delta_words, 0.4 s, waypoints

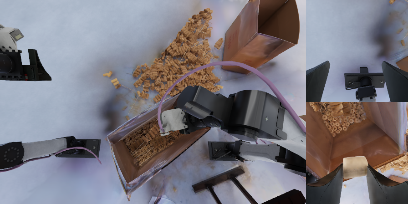R 135 462 79, -30 95 11, -19 -17 97, 36. L -447 418 227, 3 89 46, 100 -1 -4, 87. Camera 830, -1 96 28, 100 1 0

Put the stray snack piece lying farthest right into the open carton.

R left 33 down 140 near 2 tipaway 3 ccw 12 tipright 11 close 2 L right 0 tipaway 0 open 1
